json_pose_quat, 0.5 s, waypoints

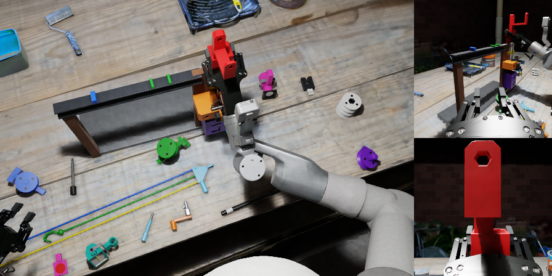R 579 -149 366, 87 -3 48, -3 -100 0, 48. L 390 341 286, 60 -78 17, -79 -61 0, 27. Camera 119 34 1067, 37 -12 -92, -31 -95 0
{"right": {"position": [0.579, -0.149, 0.366], "rotation": [0.014, 0.508, -0.008, 0.861], "gripper": 0.048}, "left": {"position": [0.390, 0.341, 0.286], "rotation": [0.340, 0.578, -0.284, 0.685], "gripper": 0.027}}

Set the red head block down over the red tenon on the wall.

{"right": {"position": [0.579, -0.149, 0.349], "rotation": [0.015, 0.509, -0.007, 0.861], "gripper": 0.004}}
